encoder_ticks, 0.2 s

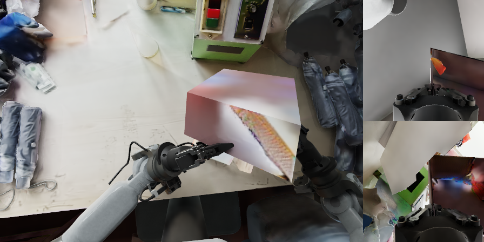R joints 65 -46 -148 102 -98 -21 45, 326 -247 160, 85 51 8, -42 60 68, 4. L joints 62 -67 23 -90 87 -16 -69, 258 -109 296, 18 -64 74, 26 -70 -67, 5. Camera 296 -28 699, 4 0 -100, -11 -99 -1
2792,1524,369,3211,934,1813,2565,4,2756,1289,2314,1028,3036,1870,1261,5

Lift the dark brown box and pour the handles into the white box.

2798,1511,369,3205,925,1812,2571,0,2757,1288,2315,1033,3039,1875,1253,0
